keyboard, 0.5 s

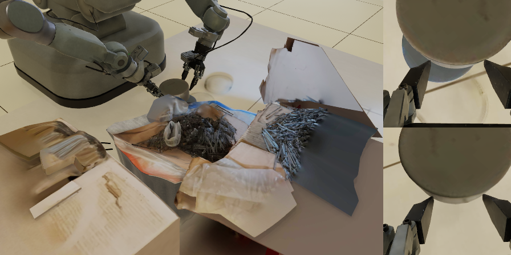R -121 827 1190, 49 81 33, 55 0 -83, 58. L -17 819 1260, -39 88 -27, -57 0 82, 61. Camera 927, 0 64 77, 100 -1 0

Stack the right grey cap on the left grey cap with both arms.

R> d18 f1 s2 e3 x1 L> d21 f1 s6 e4 x1
